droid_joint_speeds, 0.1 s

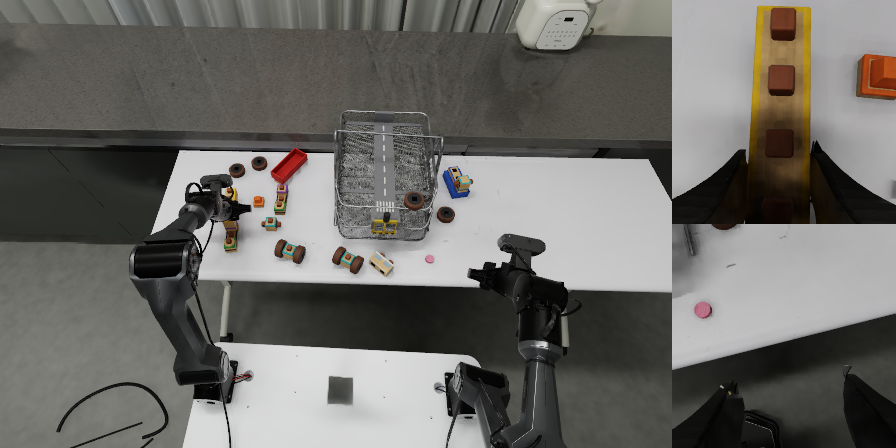R joints -13 49 -44 2 58 -1, 207 -334 200, 52 -10 -85, -19 -98 0, 55. L joints 7 109 -66 0 26 -2, 432 342 61, 45 7 -89, 15 -99 0, 31. Camera -130 -2 938, 52 3 -85, 5 -100 -1

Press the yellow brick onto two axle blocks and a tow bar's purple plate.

[-0.05, -0.01, 0.02, 0.05, -0.01, -0.06, 0.44, -0.17, -0.30, 0.14, 0.05, 0.20, -0.09, 0.83]
